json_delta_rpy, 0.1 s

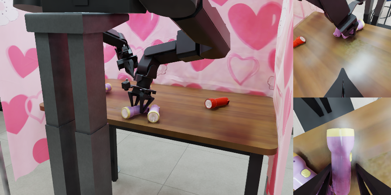R 298 36 22, -27 13 -96, 38 92 2, 50. L 463 142 118, -50 -60 -62, -59 76 -27, 0. Camera -569 -399 377, 87 40 -30, 42 -91 0

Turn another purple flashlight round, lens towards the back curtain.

{"right": {"position": {"x": -0.4, "y": -0.1, "z": -0.7}, "rotation": {"roll": -0.2, "pitch": 0.2, "yaw": -0.1}}, "left": {"position": {"x": 0.0, "y": 3.1, "z": 0.5}, "rotation": {"roll": 0.3, "pitch": 0.0, "yaw": 0.0}}}
